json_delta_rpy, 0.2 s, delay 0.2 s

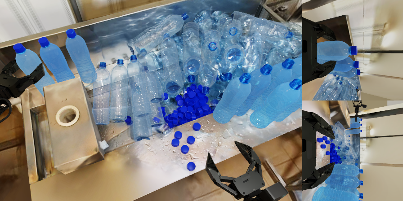R 459 -113 155, 71 69 -11, 70 -72 0, 95. L 503 622 182, 98 9 -17, 9 -100 -1, 73. Camera 172 2 797, 47 19 -86, 38 -93 0

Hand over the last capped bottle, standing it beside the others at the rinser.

{"left": {"position": {"x": 0.5, "y": -0.8, "z": 0.4}, "rotation": {"roll": 0.0, "pitch": 0.3, "yaw": 0.1}, "grip": 1.00}}
